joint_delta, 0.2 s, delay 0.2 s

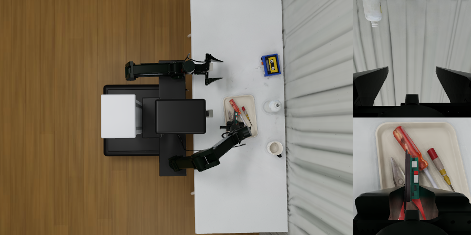R joints 24 114 66 -19 -18 120, 354 -13 46, 16 48 -86, 99 -4 16, 22. L joints 1 2 0 1 3 0, 245 258 223, 100 -2 -1, 2 100 -1, 84. Camera -3 -40 2009, 1 2 -100, 100 1 1

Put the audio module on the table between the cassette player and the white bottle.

R506459521442502505485
